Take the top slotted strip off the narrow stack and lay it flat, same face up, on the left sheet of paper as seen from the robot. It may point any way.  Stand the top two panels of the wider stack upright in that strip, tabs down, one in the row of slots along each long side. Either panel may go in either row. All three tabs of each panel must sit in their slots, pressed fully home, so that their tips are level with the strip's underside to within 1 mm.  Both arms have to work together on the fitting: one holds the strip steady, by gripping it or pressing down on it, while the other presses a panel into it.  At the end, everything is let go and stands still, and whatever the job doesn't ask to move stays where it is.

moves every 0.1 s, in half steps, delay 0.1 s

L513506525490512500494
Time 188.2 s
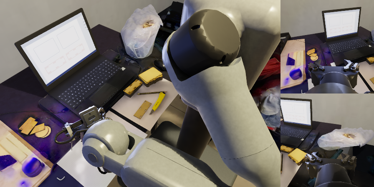C549 R552657479427558535543500590090e675583399 L447656350457560567582497557090e556606258

L526512547480524501494
L534510563478530503489
L536512563478530501492e384476454
L536512563478530501488e321414429
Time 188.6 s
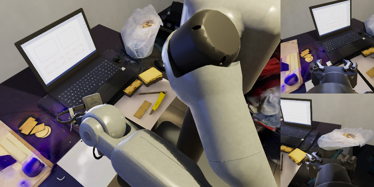C549 R552657479427558535543500590090e675583399 L452659359468570564591505541079e537600252

L538512561476532501492
L544520556474532499488
L542520554474532501492
L540520554474532501488
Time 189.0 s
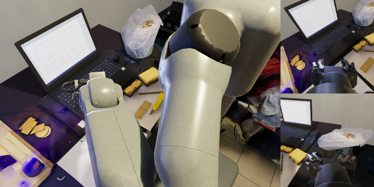C549 R552657479427558535543500590090e675583399 L458661371480580557597510521065e494577250

L538518555476532501492
L530518553476530503489
L526520549474530505492
L528520551474530505488
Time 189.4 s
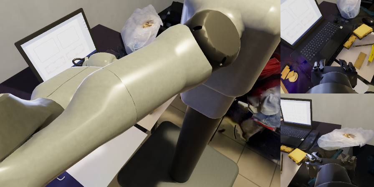C549 R552657479427558535543500590090e675583399 L465663381491589545599512497053e456550277

L528516557476530503492
L528516559476530501489e453426686
L528514561478530501492e477424687
L522512559478530505488
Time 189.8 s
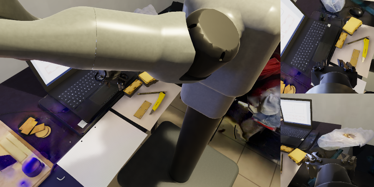C549 R552657479427558535543500590090e675583399 L472666392499595530596510474040e443535313

L522514559478528503492
L526516561478528503489e526462657
L526514563478528503492e542458660
L518520557478528503490
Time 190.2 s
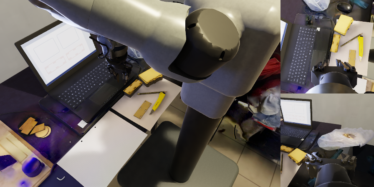C549 R552657479427558535543500590090e675583399 L478668402502599514588504453027e446527343

L510526548480524503493
L505522530488516502500e545486588
L501524516492512502500e539484570
L490526502492510504500
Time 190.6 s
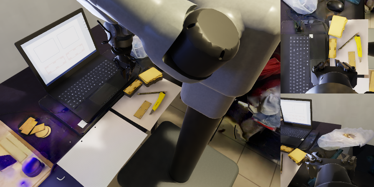C549 R552657479427558535543500590090e675583399 L479672409502600503581500441021e453525363

L496528502494508502500
L498524502494506500500
L500520502494504500500
L498516504496504502500
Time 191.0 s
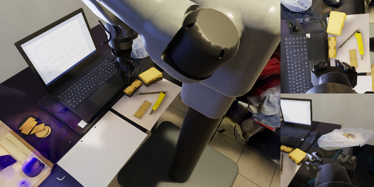C549 R552657479427558535543500590090e675583399 L479677409502600498578497438021e456527369

L498514500
L498512500496504500500
L498512500496504500500
L498512502498504500500
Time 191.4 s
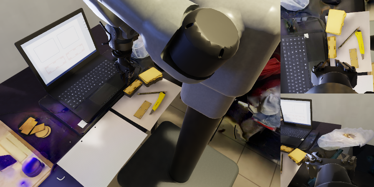C549 R552657479427558535543500590090e675583399 L479679409502600496576496436021e457528372

L498508500
L498504500
hold
hold
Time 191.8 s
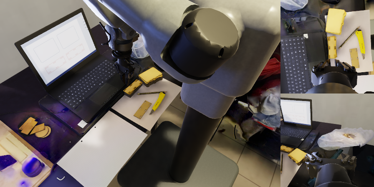C549 R552657479427558535543500590090e675583399 L478680409502600496576496435021e457530373

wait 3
L512514510
L523526521
L519520517
L513516517
L511518518500500502500
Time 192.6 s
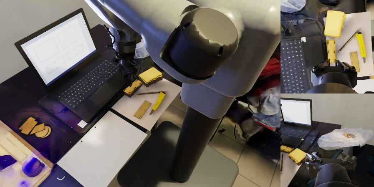C549 R552657479427558535543500590090e675583399 L481684412502600495576496435021e458534377

L517518517
L512512512
L504512506
L500512504e492520500
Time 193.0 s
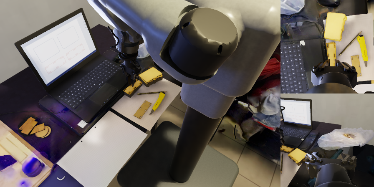C549 R552657479427558535543500590090e675583399 L484687415501600495575496434021e459537380

L500512502e490520498
L500510502
L498506502
L498506502
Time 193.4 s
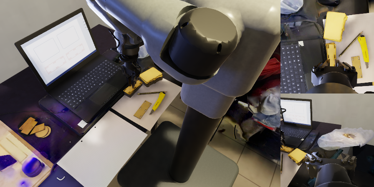C549 R552657479427558535543500590090e675583399 L484689415502600495575496434021e458540380

L498506502
L498506500
L496506500
L498504500
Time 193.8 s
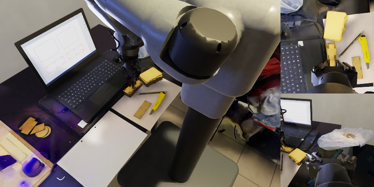C549 R552657479427558535543500590090e675583399 L484691415502600495575496435021e458541380

hold
hold
hold
L498504502
L500506502
L500506500
L500504500
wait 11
L500500500
L500496500
L500496500500500500518
L500496500500500500518
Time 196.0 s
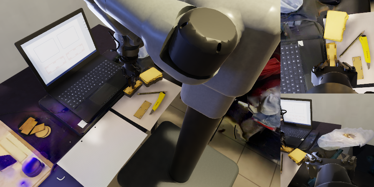C549 R552657479427558535543500590090e675583399 L484691415501600495576496435024e458541380

L500498498500500500524
L500498498500500500514
L500502498500500500508
L500504498
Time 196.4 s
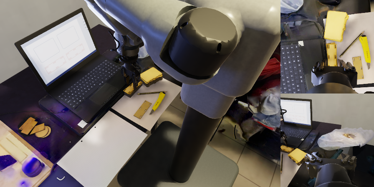C549 R552657479427558535543500590090e675583399 L484691415501600495575496435048e458541380

L500504498
L500504500
hold
hold
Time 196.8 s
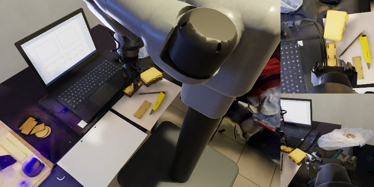C549 R552657479427558535543500590090e675583399 L484691415501600495576496435048e458541380

L500500502500500500480
L500500502500500500480
L500500500500500500486
L500500498500500500493
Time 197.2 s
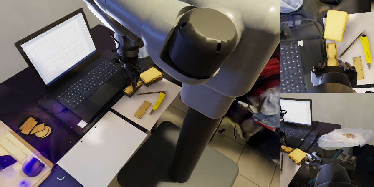C549 R552657479427558535543500590090e675583399 L484692415501600495576496435035e458541380

L500500498500500500493
L500500500500500500493
L500494498
L500488498
L500472498
L502462498498500500504
L502472500
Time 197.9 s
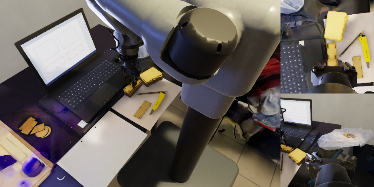C549 R552657479427558535543500590090e675583399 L484687415501600495575496434035e458539379

L502490500500500500490
L502498496
L502498496500500498504
hold
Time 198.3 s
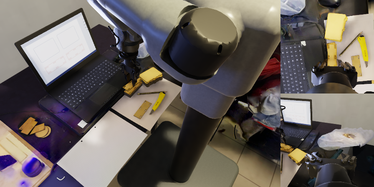C549 R552657479427558535543500590090e675583399 L484686415501600495575496434035e458537379

hold
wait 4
L493496472500490500500
L484494443500482500500
L481492423498480500500
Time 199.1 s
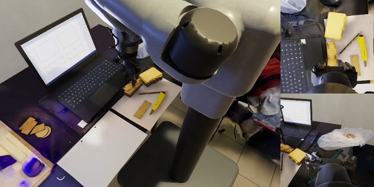C549 R552657479427558535543500590090e675583399 L482685410502600496580496439035e456536375

L492496452498488500500
L492496454500488500500e495482480
L486494443500482500500e493476472
L477494423498478502500
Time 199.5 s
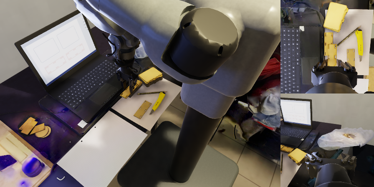C549 R552657479427558535543500590090e675583399 L480684398502600496586496449035e452533368

L488496454498488500500
L492500452498488500500
L484500443500484500500e493484470
L483502423500478500500e491480462
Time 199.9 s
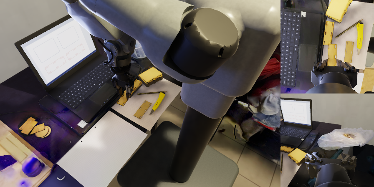C549 R552657479427558535543500590090e675583399 L478684387503600496591496459035e450531361

L488500454500488502500
L490502452498488500500
L484504443500482500500
L479508423498478500500
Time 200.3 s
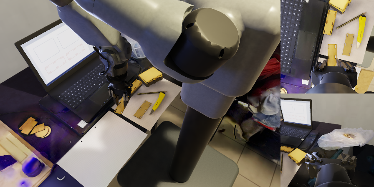C549 R552657479427558535543500590090e675583399 L475684376502600497595497470035e448529355

L492506452498488500500e499490486
L490506456500488500500e500490488
L482506443500484500500
L479508421498478500500
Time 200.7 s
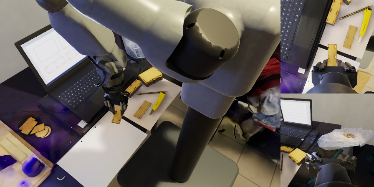C549 R552657479427558535543500590090e675583399 L473686365504600497598496480035e446528348

L488504454498486500500
L490510456498486500500
L482516445500482502500
L486516447500484502500
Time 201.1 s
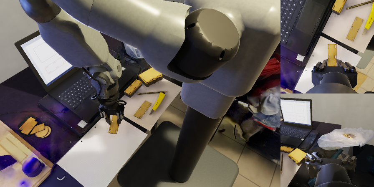C549 R552657479427558535543500590090e675583399 L470688354503600497600496492035e444529340

L497528474500494500490
L498542490
L496542494498500500504
L494532498
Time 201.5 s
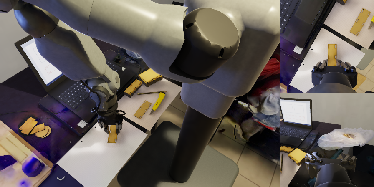C549 R552657479427558535543500590090e675583399 L471694350504600497600496495035e442534338

L494520504e492524498
L496514502500500502490e494516496
L496508502500500502514
L498504500500500500513
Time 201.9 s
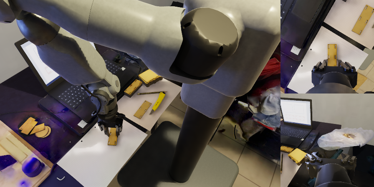C549 R552657479427558535543500590090e675583399 L470697350504600497600496495037e441538338

L496500502500500500510
hold
L496500502
hold
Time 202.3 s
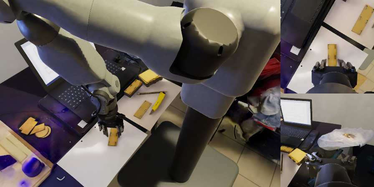C549 R552657479427558535543500590090e675583399 L470697350504600497600496495047e441538338

hold
L498488500
L500476500
L502444500
L504418498
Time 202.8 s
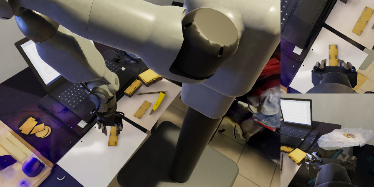C549 R552657479427558535543500590090e675583399 L469692351504600496600496495047e442534336

L502444500
L504482498e505486480
L504500494e498504488
L504500500
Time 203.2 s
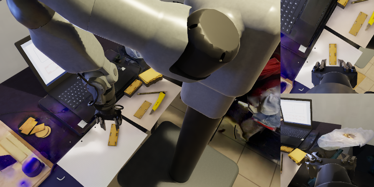C549 R552657479427558535543500590090e675582399 L469685351504600497600496495047e444526332

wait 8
R498500500e500500504
R490500496498496500500e501500516
R478500491498492500500e503500534
R466500489498488502500e504500552
